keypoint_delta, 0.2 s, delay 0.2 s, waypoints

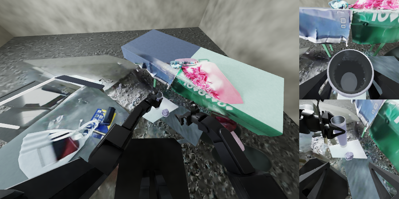R 218 516 207, -42 64 65, 84 0 54, 99. L 78 563 351, 62 35 70, 75 -1 -66, 65. Base. Camera 790, 1 87 50, 100 -1 0

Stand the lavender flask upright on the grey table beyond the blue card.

R500500500500500500501500500 L500496501470500526531500472
